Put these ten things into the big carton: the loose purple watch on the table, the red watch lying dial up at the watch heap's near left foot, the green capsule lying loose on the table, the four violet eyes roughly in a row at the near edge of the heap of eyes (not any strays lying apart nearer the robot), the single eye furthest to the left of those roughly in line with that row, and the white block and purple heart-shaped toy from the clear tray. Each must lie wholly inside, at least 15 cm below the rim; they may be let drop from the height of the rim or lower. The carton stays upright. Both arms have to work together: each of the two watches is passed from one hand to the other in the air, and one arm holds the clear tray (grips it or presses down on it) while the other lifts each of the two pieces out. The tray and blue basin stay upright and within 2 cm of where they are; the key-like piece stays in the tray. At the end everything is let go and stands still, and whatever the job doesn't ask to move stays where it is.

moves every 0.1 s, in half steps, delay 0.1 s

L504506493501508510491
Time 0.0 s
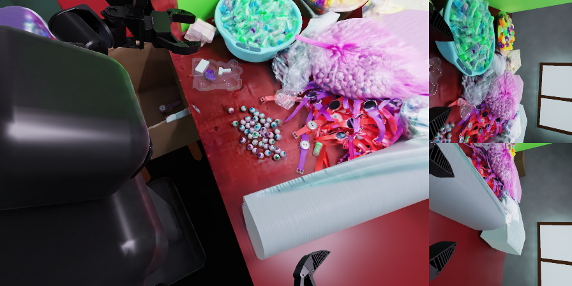C568 R567636242572526565567502425094e453659193 L495638390595527518520497402095e386659330

L506514487503516518491
L510518480505528529475
L511526474505534541479e487442654
L513524475508538545468e498422670
L511526479508538545477
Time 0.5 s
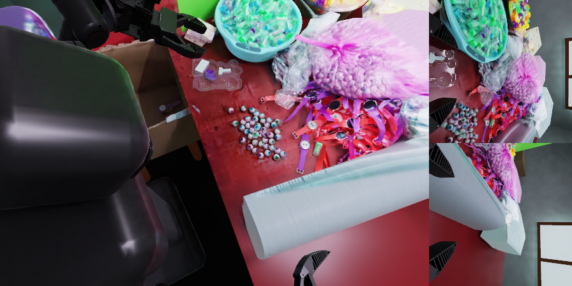C568 R567636242572526565567502425094e453659193 L497643385587549499498502400071e385651353

L513528475506538544468
L514528473507538542477
L511524479507530535476e532396597
L508520484504522528485e526404572
L503510495502512515491
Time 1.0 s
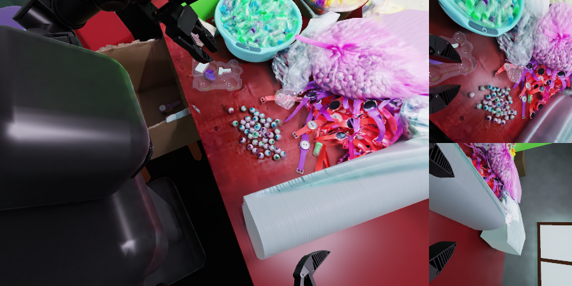C568 R567636242572526565567502425094e453659193 L499650378561576479467501406032e391629384

hold
hold
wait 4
L512512481504500509500
L524526461506500518500
L545540431513502529500
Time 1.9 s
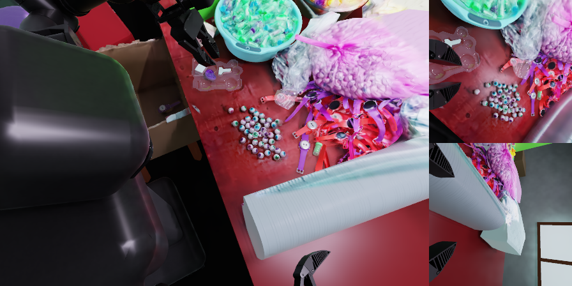C568 R567636242572526565567502425094e453659193 L501654375554582479464499407026e398622390

L558552418518500539500
L558582414522498549500e706432531
L559606409526498556500e732440510
L546612430527500555500e705450495
L532612456531500549500e673456487
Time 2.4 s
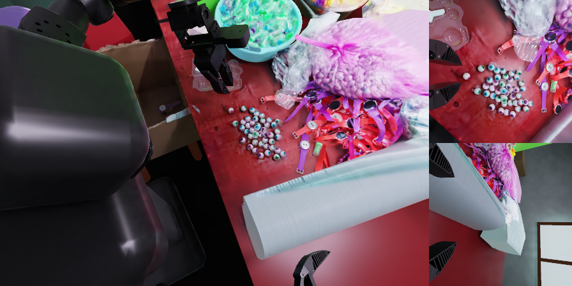C568 R567636242572526565567502425094e453659193 L511666358537591481464495407026e423616396

L517582487529500537500e621462488
L506546506520500522500e565472491
L502510508507500504500
L502498504
hold
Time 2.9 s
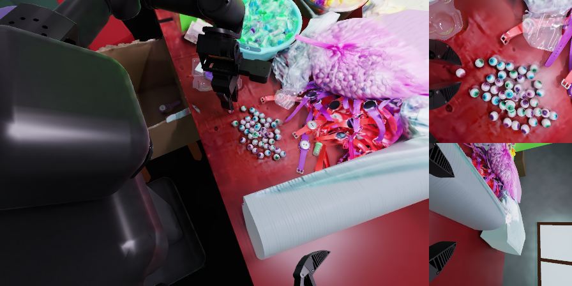C568 R567636242572526565567502425094e453659193 L514678354519598493464500407026e443611394

hold
L500498496
hold
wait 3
L499522502501500503500
L497544505
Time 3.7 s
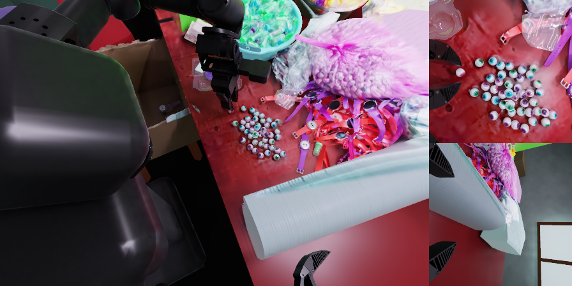C568 R567636242572526565567502425094e453659193 L515679354520598493464501407026e442611394

L496548502
L498540499e497498501
L502528497e500484504
L500518504
L500510504
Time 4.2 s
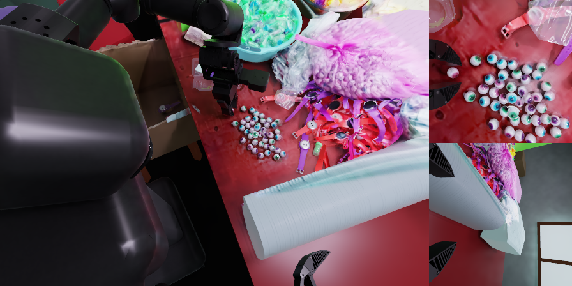C568 R567636242572526565567502425094e453659193 L515688354519598493464500407026e442612394

L499508502
L497508501e500482504
L497508501e501478506
L499506506
L500506504
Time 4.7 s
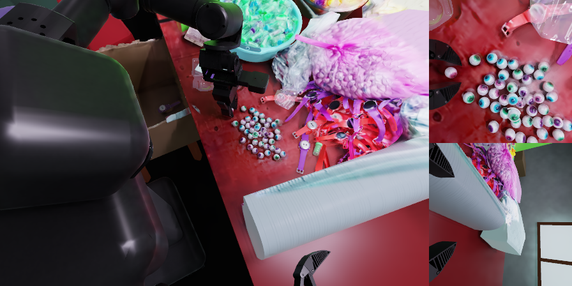C568 R567636242572526565567502425094e453659193 L515690354519598493464500407026e442610395

L499504502
L498504503
L498504503
L498504503
L498504503
L498504503
L498504503
L498504503
L498504503
L498504503
L496504502
L496504502
L498504503
L498500503
L498496503
L496496502502500501474
L499496502500500500474
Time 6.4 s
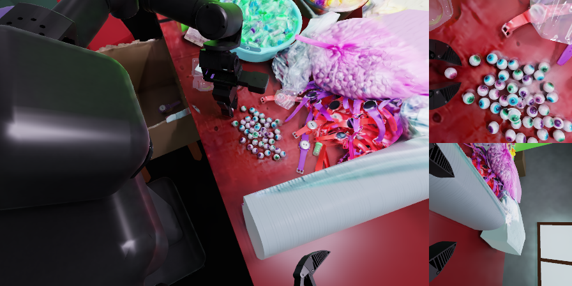C568 R567636242572526565567502425094e453659193 L515689354519598493464500407020e442610395

L499498502500500500481e501482503
L501498503500500500487e501484503
L499498502502500501487
L500498500500500500487
hold
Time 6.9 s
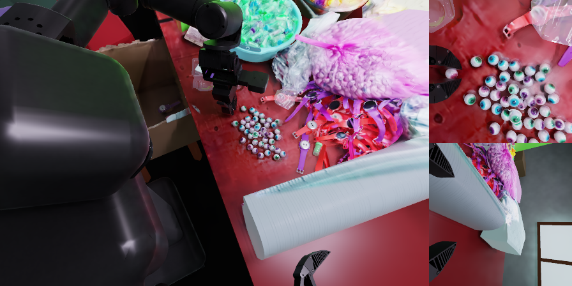C568 R567636242572526565567502425094e453659193 L515689354518598493464500407014e443608395

hold
hold
hold
hold
hold
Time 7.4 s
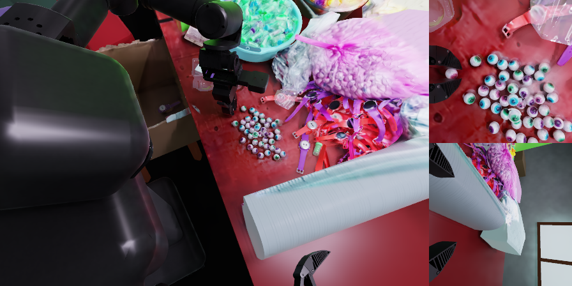C568 R567636242572526565567502425094e453659193 L515689354518598493464500407014e442607395

L494474501
L492448502
L466424517500496500490
L440412524497494501490
L404436541491486504490
L380464546484478507490
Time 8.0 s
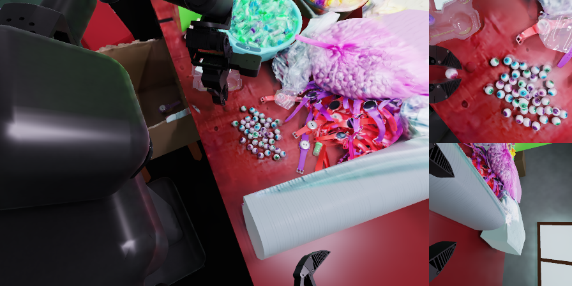C568 R567636242572526565567502425094e453659193 L504675357517598490468496405014e432601398

L361492550479474511490
L359504545478474510490
L359524542479472511490
L363540535478472512490
L371568526491484511490
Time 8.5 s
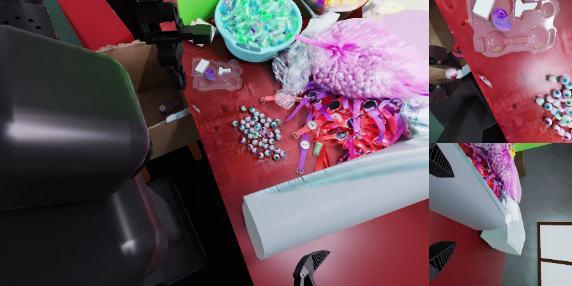C568 R567636242572526565567502425094e453659193 L467676369513595473494473404014e393593394

L380590520505494508490
L391606498506500506490
L398616493506500506490
L403620489503500507490
L403620489503500507490e503490502
